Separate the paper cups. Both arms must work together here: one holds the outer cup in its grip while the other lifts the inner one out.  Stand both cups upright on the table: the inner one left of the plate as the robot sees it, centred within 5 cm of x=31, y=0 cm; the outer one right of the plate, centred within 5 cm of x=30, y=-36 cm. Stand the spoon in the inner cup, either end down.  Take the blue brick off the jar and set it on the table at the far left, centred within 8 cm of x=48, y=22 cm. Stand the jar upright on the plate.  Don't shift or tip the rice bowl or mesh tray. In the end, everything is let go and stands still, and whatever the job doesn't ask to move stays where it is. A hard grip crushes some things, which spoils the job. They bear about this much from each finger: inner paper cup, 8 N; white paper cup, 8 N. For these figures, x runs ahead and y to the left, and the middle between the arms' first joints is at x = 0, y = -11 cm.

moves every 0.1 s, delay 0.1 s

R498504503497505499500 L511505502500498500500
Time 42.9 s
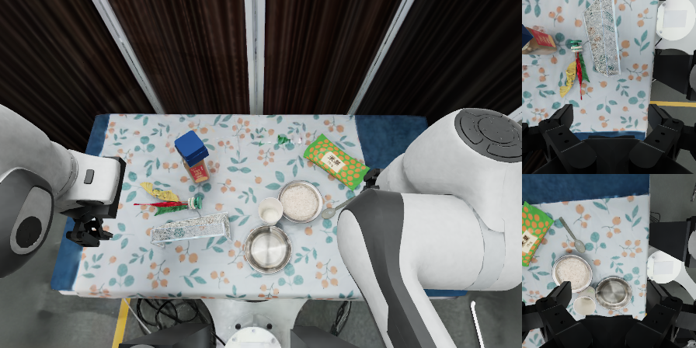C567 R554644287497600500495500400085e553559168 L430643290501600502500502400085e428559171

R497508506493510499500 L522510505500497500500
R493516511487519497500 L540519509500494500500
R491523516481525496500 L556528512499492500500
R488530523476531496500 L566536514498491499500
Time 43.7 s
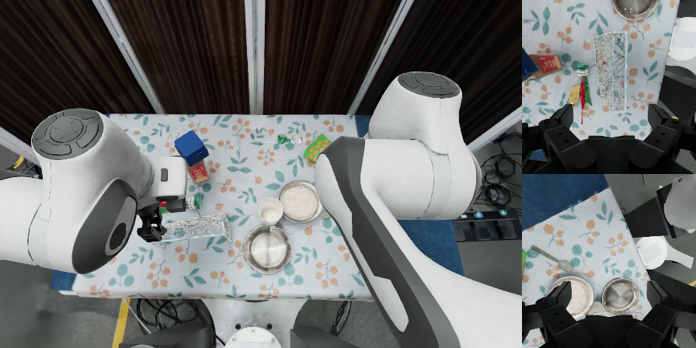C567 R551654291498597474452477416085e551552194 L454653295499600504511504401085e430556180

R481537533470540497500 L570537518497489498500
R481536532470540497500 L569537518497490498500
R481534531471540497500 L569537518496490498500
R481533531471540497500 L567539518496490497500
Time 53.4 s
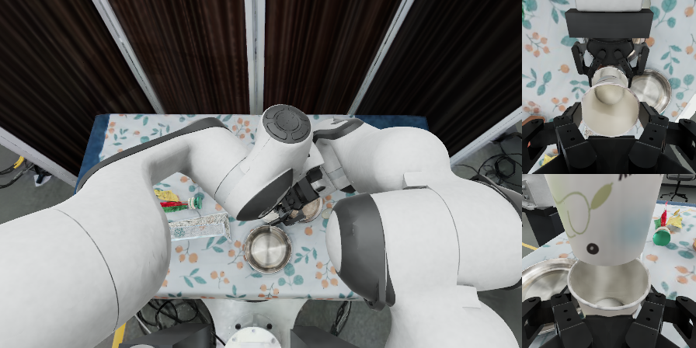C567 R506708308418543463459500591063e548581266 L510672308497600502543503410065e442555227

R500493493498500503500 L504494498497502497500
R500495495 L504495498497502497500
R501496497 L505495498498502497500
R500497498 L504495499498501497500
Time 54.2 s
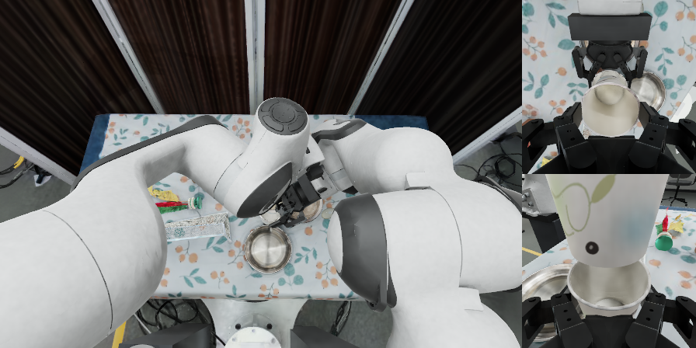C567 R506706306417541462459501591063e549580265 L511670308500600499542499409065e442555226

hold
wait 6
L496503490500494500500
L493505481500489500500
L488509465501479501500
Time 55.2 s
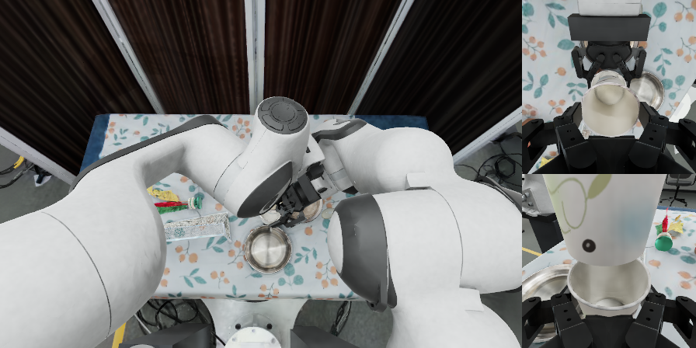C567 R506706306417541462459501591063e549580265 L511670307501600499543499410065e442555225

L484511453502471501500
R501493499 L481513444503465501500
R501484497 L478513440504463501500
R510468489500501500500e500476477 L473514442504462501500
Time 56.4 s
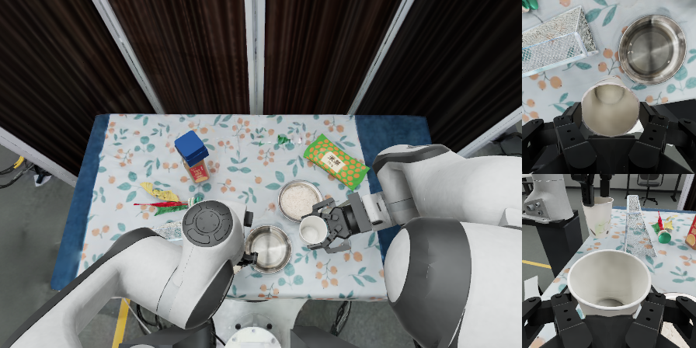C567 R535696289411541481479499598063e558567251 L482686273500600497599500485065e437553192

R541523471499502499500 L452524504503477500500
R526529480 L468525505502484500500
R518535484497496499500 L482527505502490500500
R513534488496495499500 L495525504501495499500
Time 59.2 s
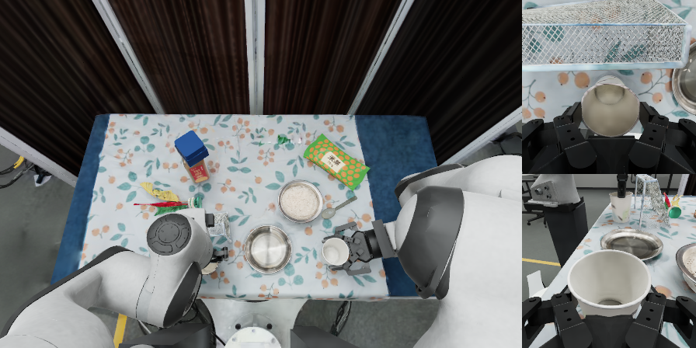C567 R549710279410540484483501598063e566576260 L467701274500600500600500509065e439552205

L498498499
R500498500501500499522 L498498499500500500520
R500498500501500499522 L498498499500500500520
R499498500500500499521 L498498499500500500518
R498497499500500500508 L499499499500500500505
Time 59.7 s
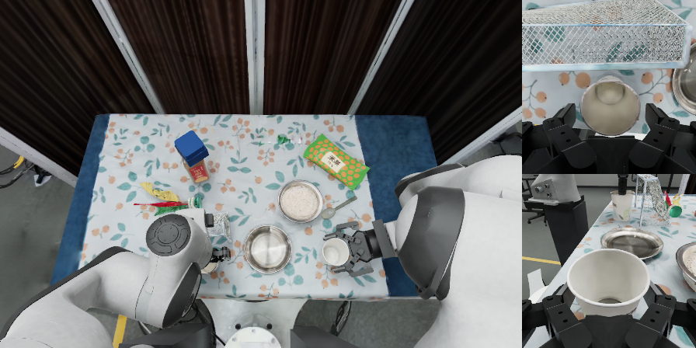C567 R549710279410541484482500598081e566576260 L467701274500600500600500509082e439552205

R498498498
R498499498
R498499498
R498499498
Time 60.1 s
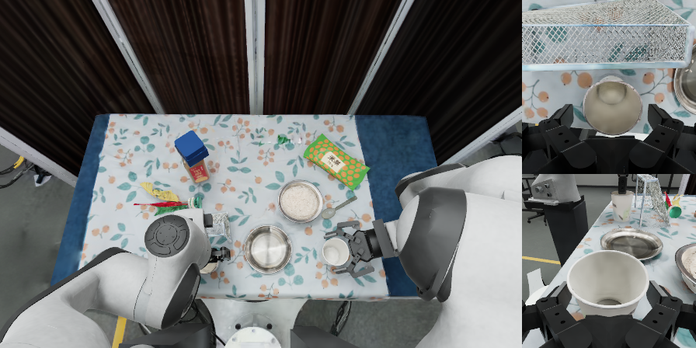C567 R549710279410541484482500598085e566575259 L466701274500600500600500509085e439552204

hold
L502500500
L502500500
R509494503 L502488500
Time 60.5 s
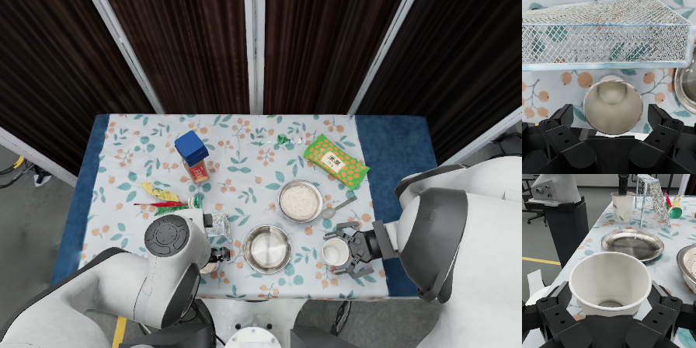C567 R549710279410540484482500598085e566575259 L466701274500600500600500509085e439552203

R519489504 L502476500
R531481509503497499500 L502457505500503499500
R541474515507494500500 L502441511501505499500
R539474523519482499500 L499436527502513499500
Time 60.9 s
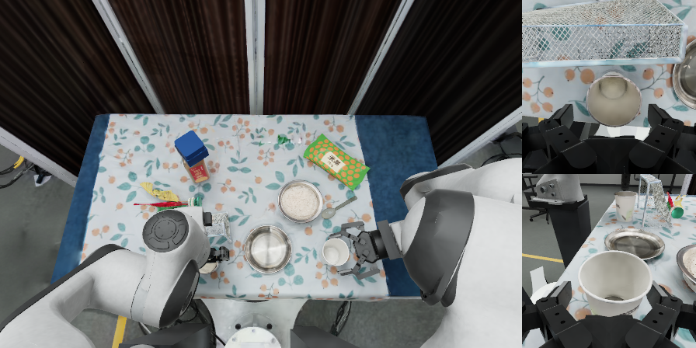C567 R553707278411542482480499598085e566573257 L466696274499600498600501508085e438553197

R534478528531470498500 L497437541503521499500
R526484531539461497500 L493444553502528499500
R520488532543455497500 L490451561501532500500
R515493533544452497500 L488458568499533501500
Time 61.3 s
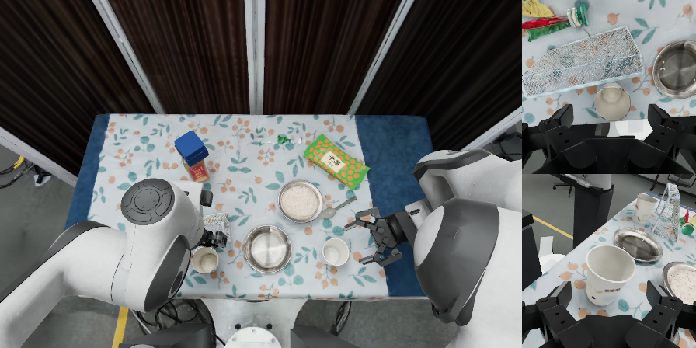C567 R564700284419552472454473584085e566569253 L466676283501600501599500486085e434554185

R512495533544450497500 L487463571498533501500
R511498532542448499460 L489472576497531501500
R511499532540446500460 L490480579496530501500
R510501531537445501460 L491491583495527501500
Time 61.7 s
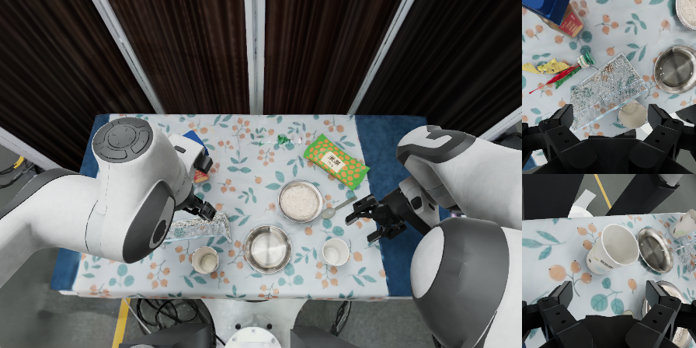C567 R568698293439570464421448532075e562565248 L462661301501600504589501454085e433553191

R509503532536444501473 L491498585495525501500
R507505532533443502488 L491505584496522501500
R506506531531441502500 L491510581496520501500
R504508530529440502500 L492512572496516501500
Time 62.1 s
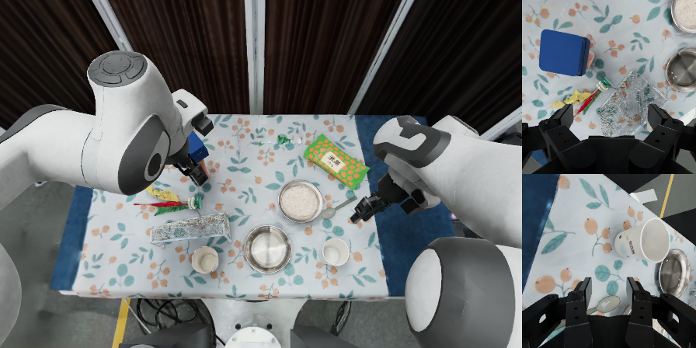C567 R571698301458584464419448473040e560563245 L460655318501600503576501435085e433551207

R502509529528440501500 L493512564497513501500
R501511525526440500500 L494512552497510501500
R500511521524440500500 L494511543498508501500
R499512515521443499500 L495511530498505501500
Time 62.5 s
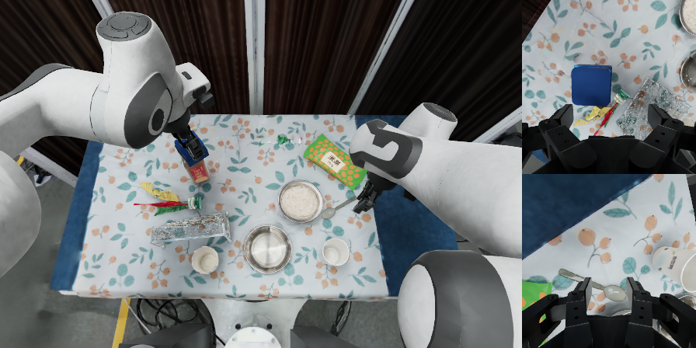C567 R573700313481595475460469414040e557562243 L459655336501600502565501424085e433553224

R499512512519445498500 L495511521498503501500
R500512508516451498500 L495511515
R499512505513456498500 L494511512
R500511502510463498500 L494511512
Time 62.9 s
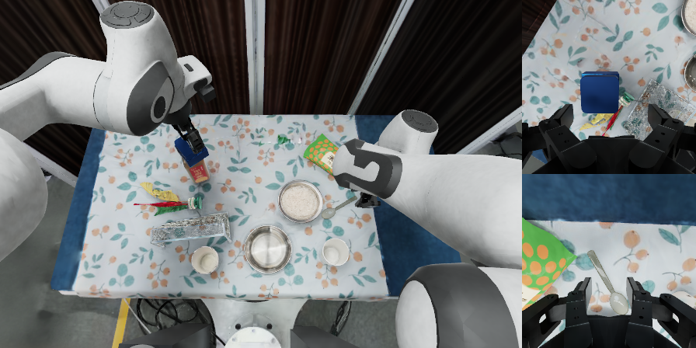C567 R573703319495599489512490401040e556561242 L459655339501600501563500422085e433554228

R501511501508468498500 L494512512
R502509500506475498500 L496511511
R502508499505481499500 L498509509
R503506498502488499500 L501506506
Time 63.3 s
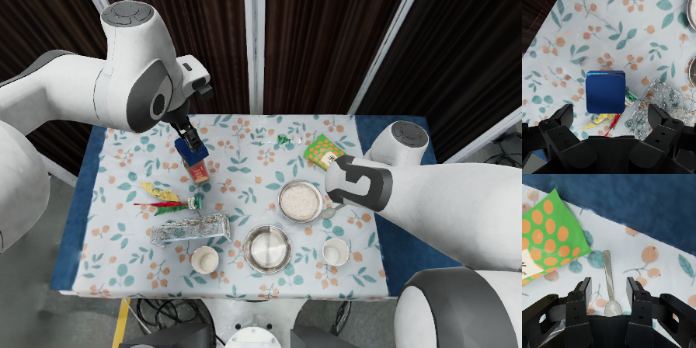C567 R572705321499600498540498409040e555561241 L458657341500600500562500422085e433555230

R503505497501493500500 L503501502
R504504496499497500500 L503498499
R503504496 L501496497
R503504496 L500496497
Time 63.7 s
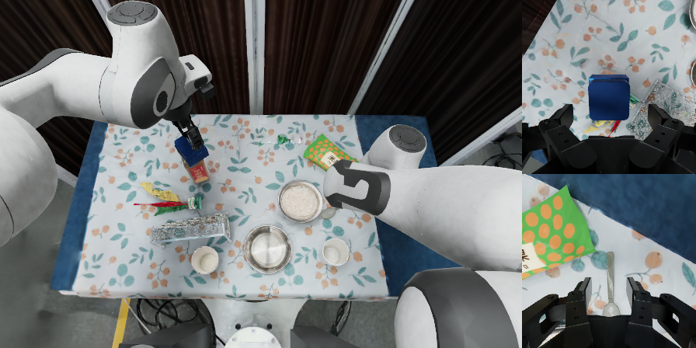C567 R572705321501600501549501413040e556561241 L458659343500600499562499421085e433556233

R503504495 L498497497
R503504496 L498497496
R503503497 L498498496
R501502498 L498498496
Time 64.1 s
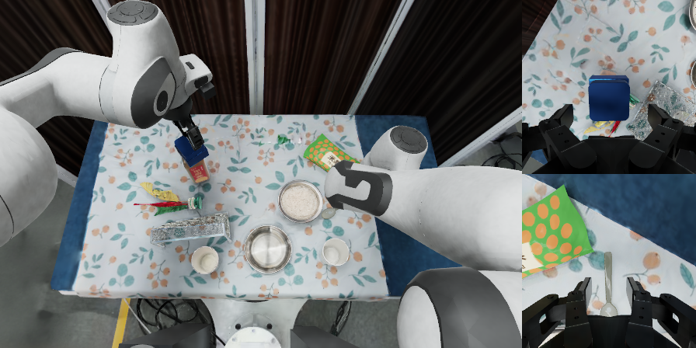C567 R573706320500600500549500413040e556561241 L458659343500600499562499421085e433556233

L499498496
L499498496
L499499496
L499501496
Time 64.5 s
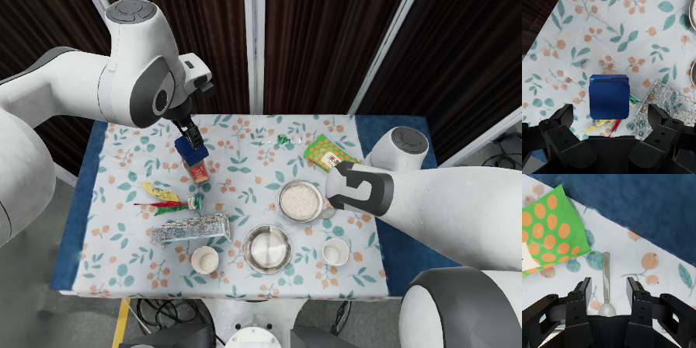C567 R573706320500600500550500413040e556561241 L458658343500600500562500421085e433556233

L500502497
L500502499
hold
hold
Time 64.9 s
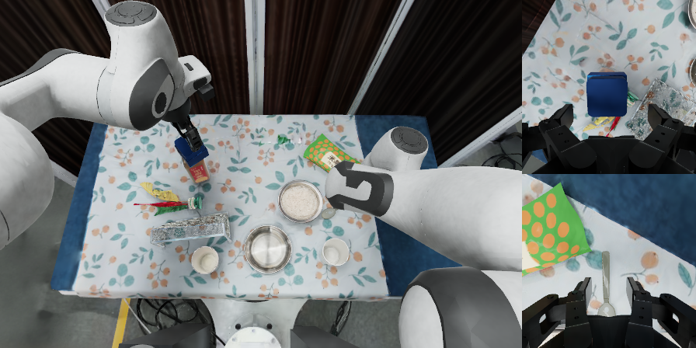C567 R573706320500600500550500413040e556561241 L458658342500600499562499421085e433556232

L501500502
L501500502
R501501502 L501500502
R501501502 L501500502
R501501502
R501501502
hold
R501501502
R500510502 L499511502
R499518503 L498522504
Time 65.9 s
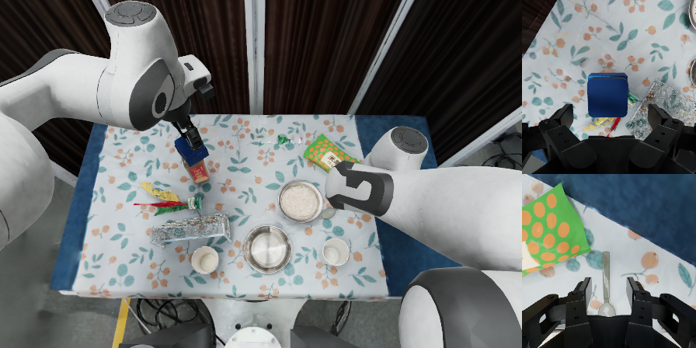C567 R573706320500600500550500413040e556561241 L458658342500600500562500422085e433556232

R499527504 L498534504
R498533506 L498543504
R498532507 L498542504
R497529507 L499538505
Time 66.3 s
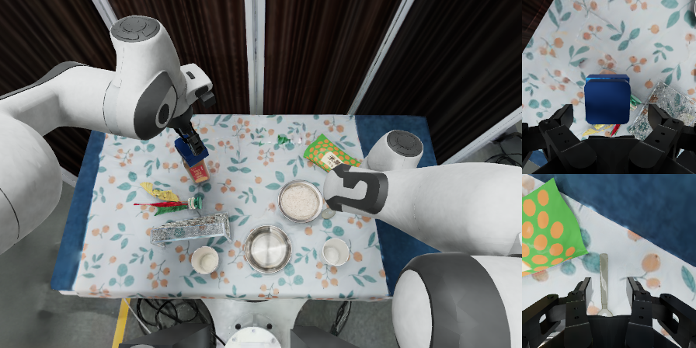C567 R573711319501600498550498413040e556563245 L458665342500600501562501422085e433556234

R497522507 L499529505
R498516506 L499522506
R498510506502501502500 L499518506
R498506505502501502500 L498516505
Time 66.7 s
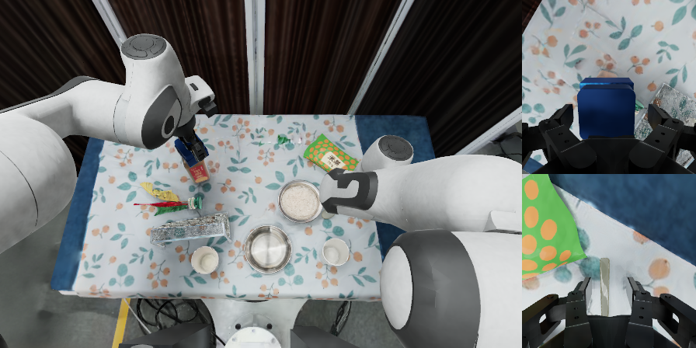C567 R573717320502600498551497414040e556566250 L458672342500600500562500422085e432557237

R498504505503501502500 L498513505
R498503505503501502500 L498511504
R497503504502501502500 L499509505
R497504503502501502500 L499508505
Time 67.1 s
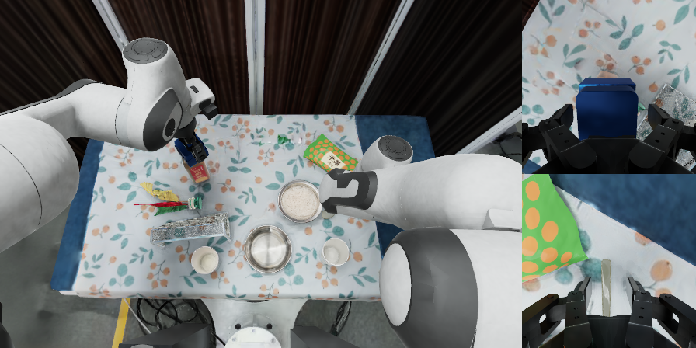C567 R573717320502600498551498414040e556567251 L458674342500600500562500422085e432558238

R498504502 L499508505
R499503501 L499508505
R500502500 L500507505
L500505504
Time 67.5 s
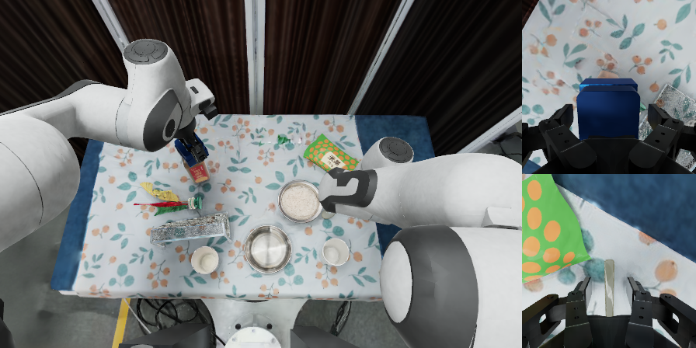C567 R573718321500600500550500413040e557567251 L457675342500600500562500422085e432558239

L501502504
L502499504
L502497503
L502497501
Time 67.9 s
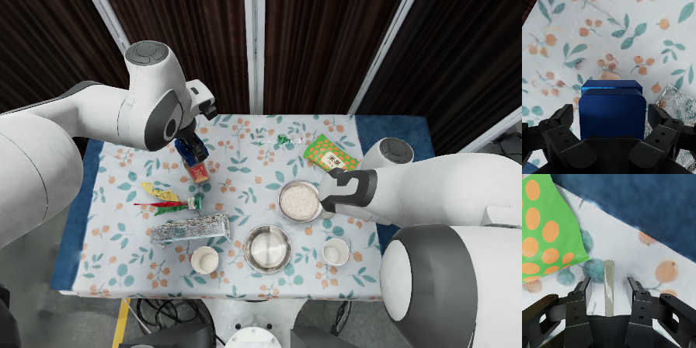C567 R573719321500600500550500413040e557567252 L457676343500600500562500422085e432559240

L501498499
L499499498
L499500497
L498500497
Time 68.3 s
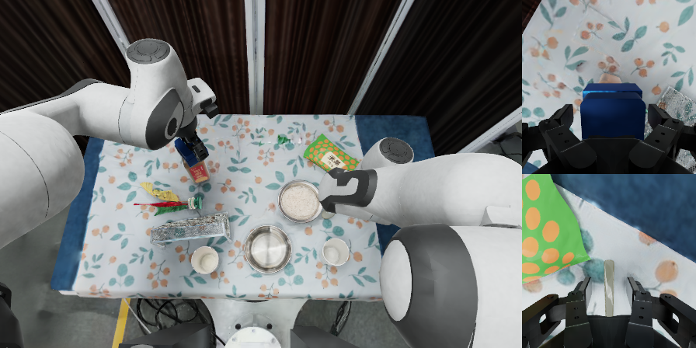C567 R573719321500600500550500413040e557567252 L458676344500600500562500422085e433559240

L499500498
hold
hold
hold
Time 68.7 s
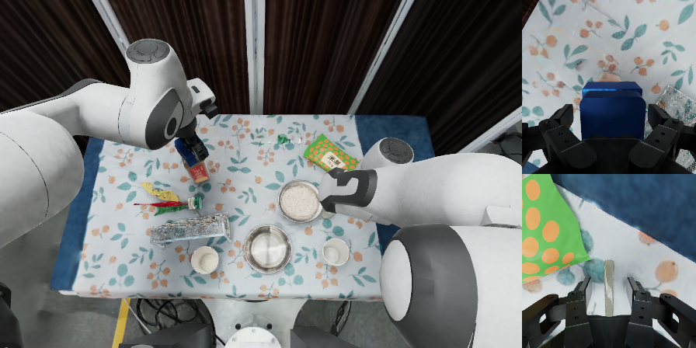C567 R573719321500600500550500413040e557567252 L458676343500600500562500422085e432559240

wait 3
R500498500500500500460 L500499499500500500460
R500498500500500500460 L500499499500500500460
R500498500500500500461 L500499499500500500460
R500499499500500500477 L500499499500500500460
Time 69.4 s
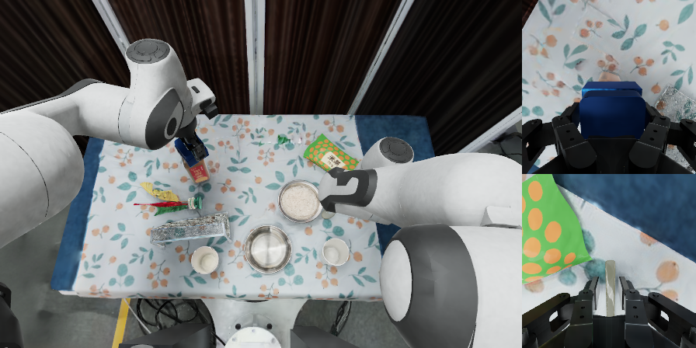C567 R573718321500600500550500413016e557567251 L457676343500600500562500422063e432559240

R500499498499500500491 L500500499500500500460
R500499498499500500492 L500500499500500500460
R500499498499500500492 L500500499500500500460
R500499498
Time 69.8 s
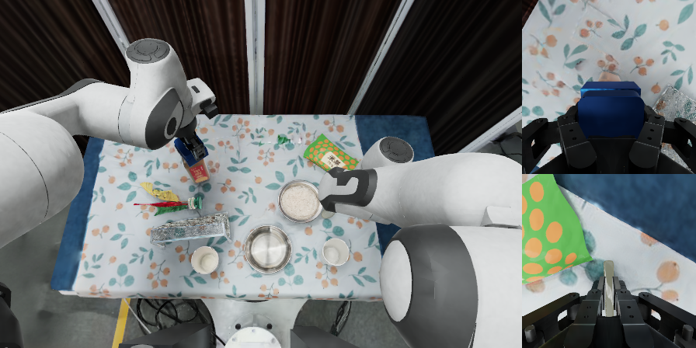C567 R573718322500600500550500413008e557567251 L457676343500600500562500422059e432559240

R500499498
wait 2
R500493499 L500491499
R501487500 L500482499
R501478500 L500473500
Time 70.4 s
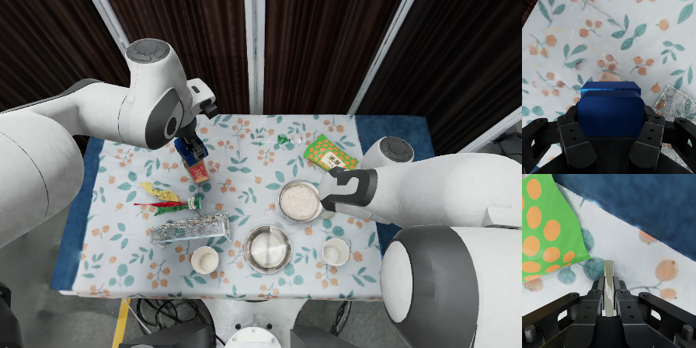C567 R572718321500600499550499413008e557567251 L457676343500600499562499422059e432559240

R501470500 L500466500
R500469500 L501472500
R500470499 L501481499
R500480497 L502490498
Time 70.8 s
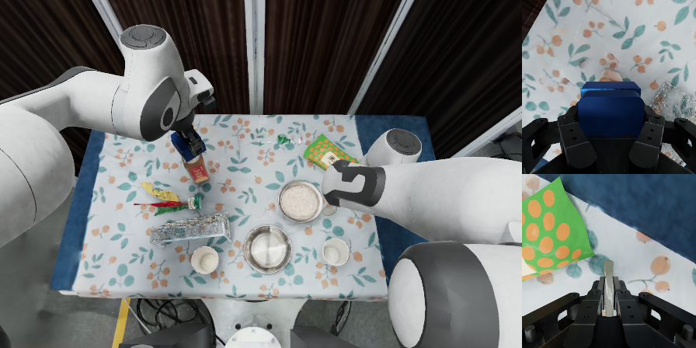C567 R572711322499600499549500413008e556564246 L457669344499600500562500422059e433558238

R501490496 L503496498
R502497494 L503498498
R502502494 L503498498
R503502494 L503497498
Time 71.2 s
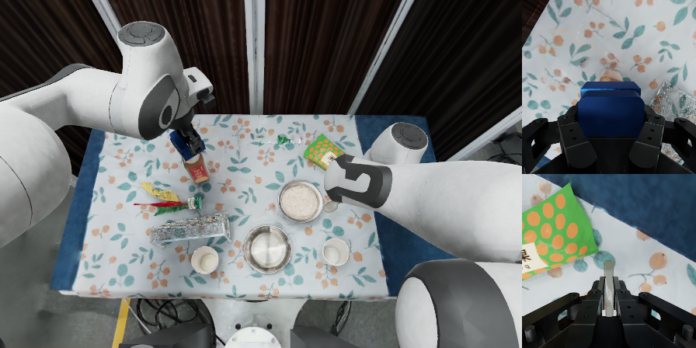C567 R572706322498600500549501413008e556562243 L457668344499600500562501422059e433557237

R503502495 L503498499
R502501497 L503498499
L502498499
L501499499
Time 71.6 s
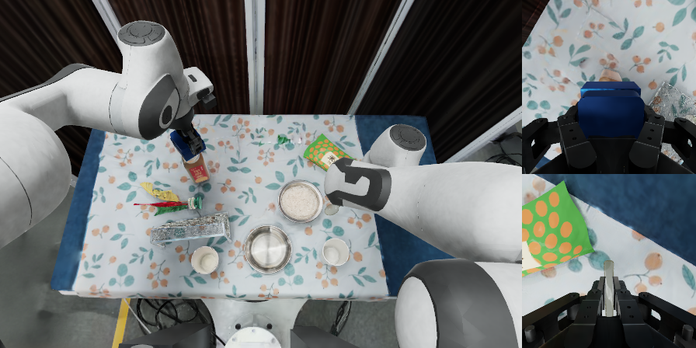C567 R573707321500600498551499414008e556562243 L457667343499600500562500422059e433557237

hold
hold
hold
hold
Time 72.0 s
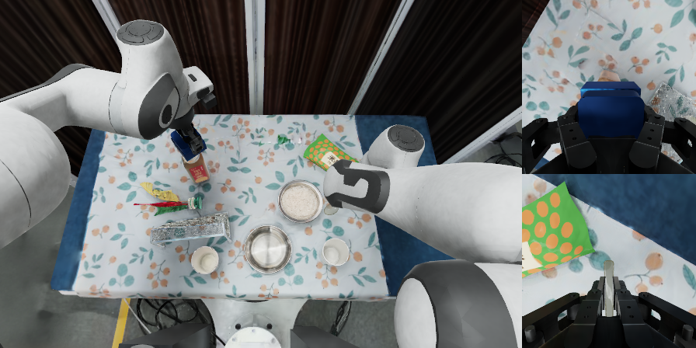C567 R572707321500600499550499413008e556562243 L458667343500600500562500422059e433557236

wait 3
R496491498499507502492 L488502496500503500490
R491482496498514504492 L476503493500506500490
R481466491495527508492 L454505487500512500490
R472453486493537512492 L437506483501515500490
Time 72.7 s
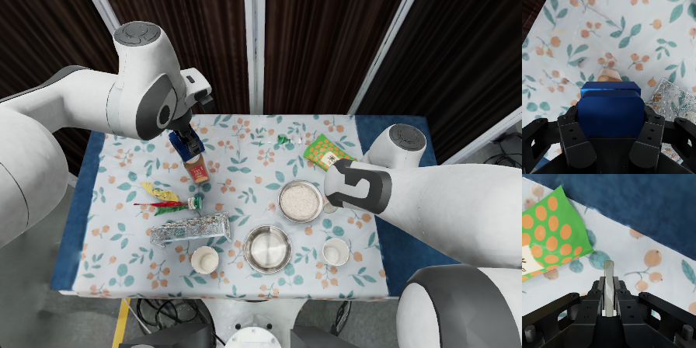C567 R572706321500600499546499411008e556561242 L456667343500600499560499420059e432557236

R458449478490547514492 L421506478502519500490
R447450472487553516492 L413507475502522500490
R438458465484556516492 L410510473502523500490
R433467460481557517492 L411513472502524500490
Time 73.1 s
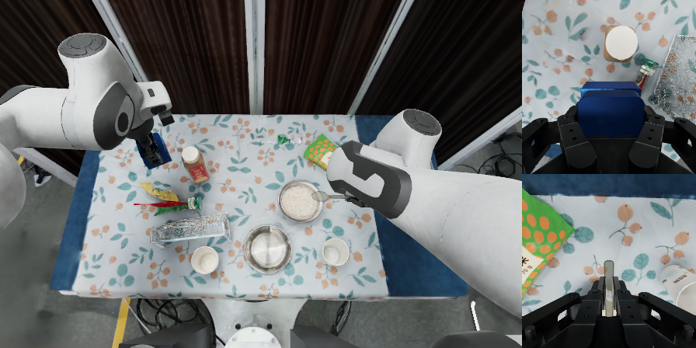C567 R564693316489599493505493400008e556556231 L436670338500600498543498410059e429555232

R430473458479557517492 L417525474503523500490
R429476457478557517492 L422535476503522500490
R427476459476556516492 L440551482502517500490
R426476459475555515492 L455564487501513500490
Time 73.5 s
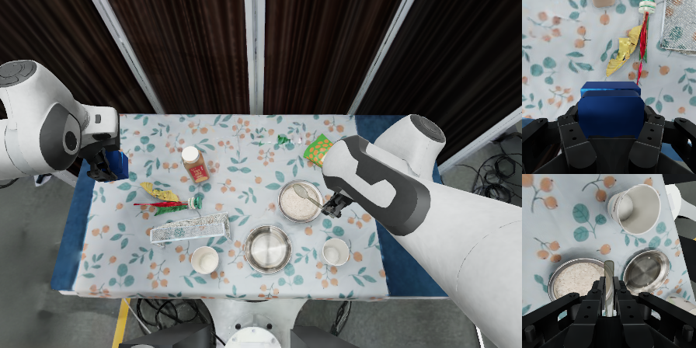C567 R543684303466593485445468423008e555553218 L405676329500600499518499402059e424555229

R425475461472554515492 L475572497501508500490
R424475462470553515492 L488577504500504500490
R424476464468551515492 L495572508
R424477465466550515492 L497565509
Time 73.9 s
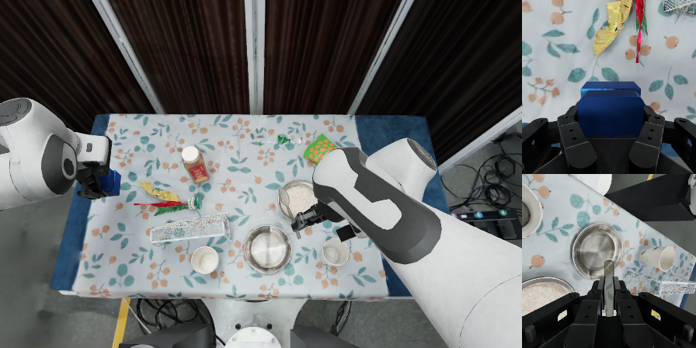C567 R525680292448584484422446468008e555552209 L397691324500600500510500400059e421557235

R424478467464548515492 L497551510
R424479468462547516492 L497540510
R424480470462546516492 L496529511
R425481472462544516492 L496523512
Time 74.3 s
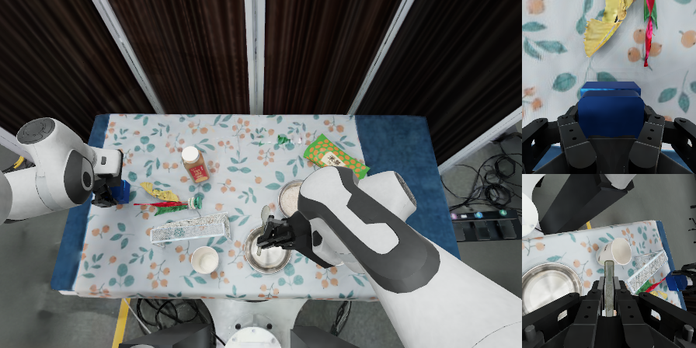C567 R504675281430570486430436531008e554551202 L397707324501600498510498400059e418562246

R427484477463540515492 L496519512
R429487483464537514492 L496518512
R433492491468532512492 L496516512
R436495497470527512492 L496514512
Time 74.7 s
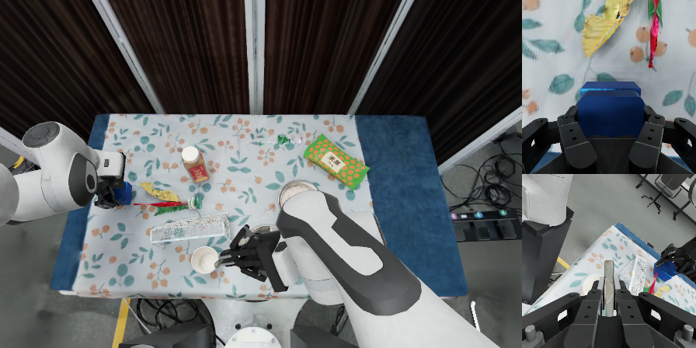C567 R480672271415552494466454582008e554551198 L397711324501600499510499400059e417564248

R443499502475522511492 L496512511
R448503506478518510492 L496511511
R456507510483514507492 L496510511
R461507513486512506492 L497510509
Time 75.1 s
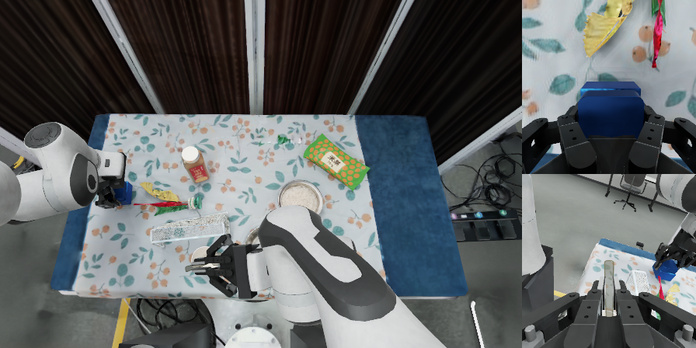C567 R467670267410543501489475596008e552551199 L397712325500600499510499400059e417565250

R469505516491508504492 L498508507
R475503516495506503492 L499505504
R480502516498504503492
R482500515500503503492 L500498500
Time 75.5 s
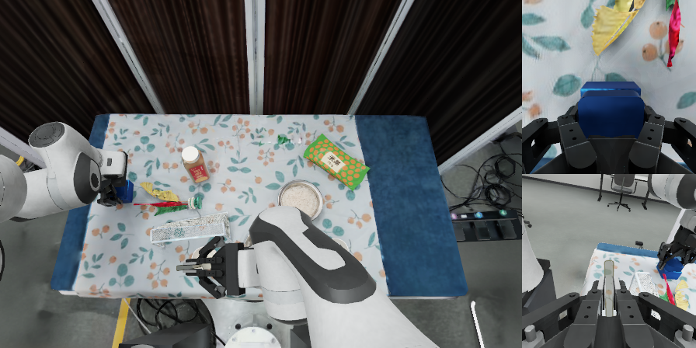C567 R463672268409541502495484599008e549551203 L396715327500600499509499400059e416567253

R482500514500503502492 L500496498
R482499514501503503492 L501496498
R484500512501502502492 L501496498
R489503508 L501496498
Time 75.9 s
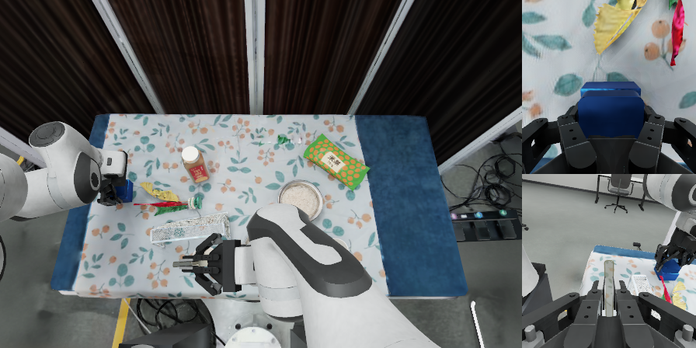C567 R460671270408540504498485599008e548551205 L396715327500600499509499400059e416567253

R495505505 L501496498
R500504503 L501496498
R502502501 L501496498
R503499500 L501496498
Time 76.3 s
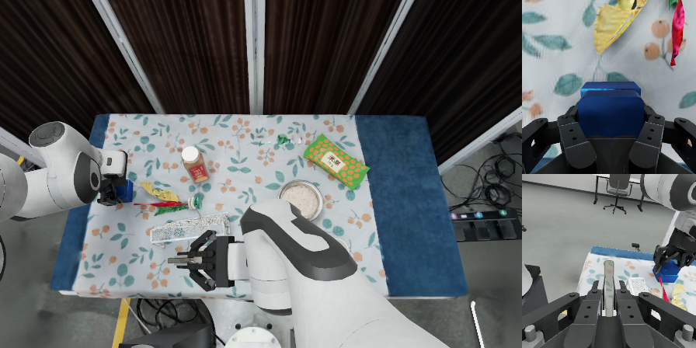C567 R457673271408539504498485599008e546552209 L396715327500600499509499400059e416567253

R503496500 L501497497
R503496500 L501498497
R503496500 L502499496
R503496500 L502500496
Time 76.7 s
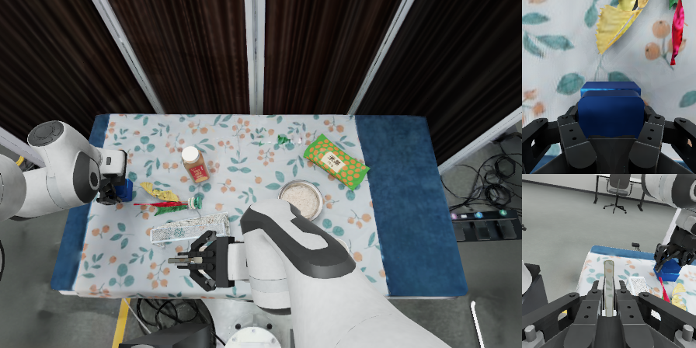C567 R457673271408540504498484599008e546552209 L396714328500600500509500400059e416567252

R503496500 L501500497
R503496500
R503496500
R503496500
